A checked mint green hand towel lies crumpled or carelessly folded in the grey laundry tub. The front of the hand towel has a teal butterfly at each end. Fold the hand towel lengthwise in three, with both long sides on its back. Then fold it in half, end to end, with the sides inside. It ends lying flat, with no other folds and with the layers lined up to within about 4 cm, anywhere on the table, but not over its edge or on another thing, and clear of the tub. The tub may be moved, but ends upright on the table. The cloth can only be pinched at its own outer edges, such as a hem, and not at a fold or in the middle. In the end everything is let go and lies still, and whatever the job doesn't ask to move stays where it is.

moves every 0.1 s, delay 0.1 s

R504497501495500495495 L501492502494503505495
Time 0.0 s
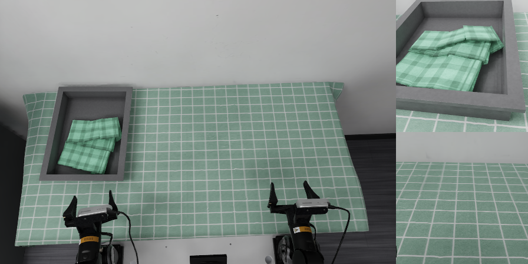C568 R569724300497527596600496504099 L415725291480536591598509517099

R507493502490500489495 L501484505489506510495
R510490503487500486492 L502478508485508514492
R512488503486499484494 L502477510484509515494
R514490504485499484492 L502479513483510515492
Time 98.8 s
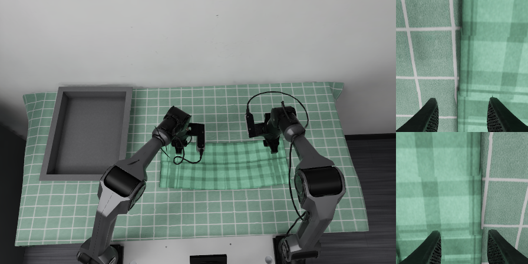C568 R560752346500600504491496599035 L481753346497600508499508400035

R494516504500498500500 L509516501497502498500
R495512504500498500500 L509512501498502498500
R497510503 L507509501
R498509504501498501500 L506508501
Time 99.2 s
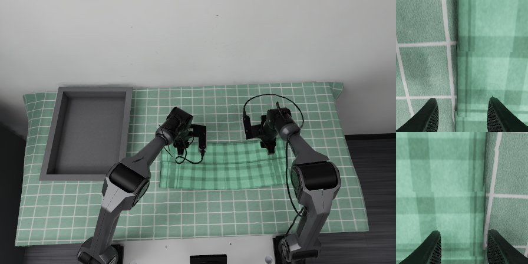C568 R559758346500600502489498599035 L482758346496600505497505400035

R498508504 L505509501499502498500
R498509504501498501500 L505510501
R498509503 L505510502
R499508502 L505507502
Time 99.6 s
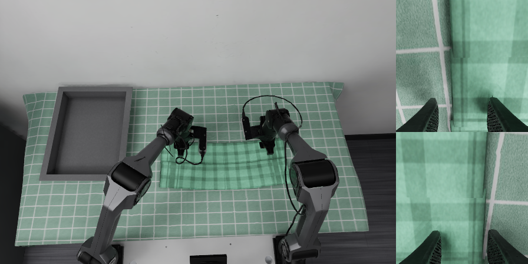C568 R559760347500600501488499599035 L482760346496600503496503400035

R499504503501498500466 L505504503500501498466
R498503503501498500465 L505502502500501498466
R498503501501498500480 L504502502500501498481
R499503501501499501489 L504503501500500498490
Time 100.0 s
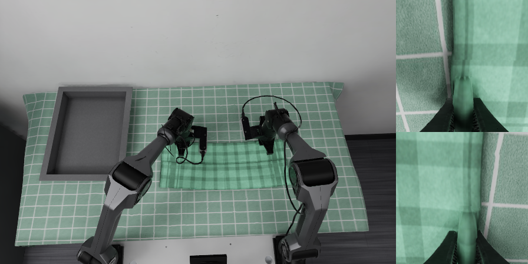C568 R559760347500600502488498599012 L483761346497600503495503400011

R499503501501499501489 L504502501500500498490
R499503500500499500489 L503502500500500499490
R499503500 L502501500
R500502499
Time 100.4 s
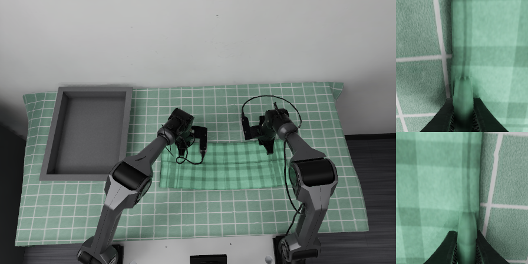C568 R559760348500600503487497599012 L483761346498600503495503400011

hold
R500502500
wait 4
R500489500508502501490 L499488500507499500490
R501476500515505501490 L498476500515497499490
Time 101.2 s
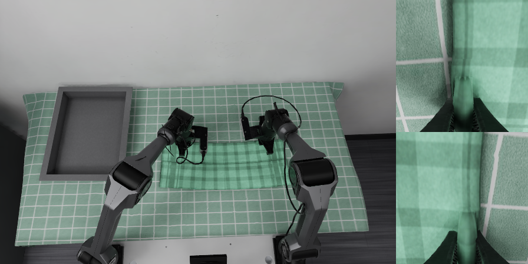C568 R558760348500600504487496599012 L484761346498600504495504400011

R501465501521507501490 L497465501521496499490
R502455502524508501490 L498456505524495499490
R502447502523507501490 L498449503523496498490
R503444499520506501490 L497446500520496499490
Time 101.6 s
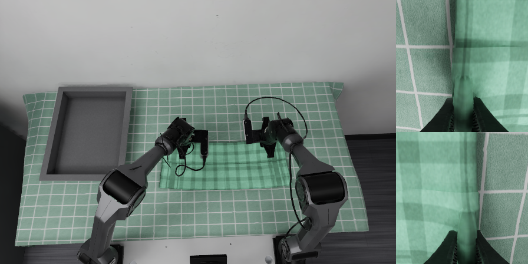C568 R559751346499597525493475597012 L484751345497597526499526403011

R503442490514504501490 L496445490515497499490
R503442481510503500490 L495445483510498499490
R502455469506502500490 L494457472506499500490
R502469460502502500490 L492470463
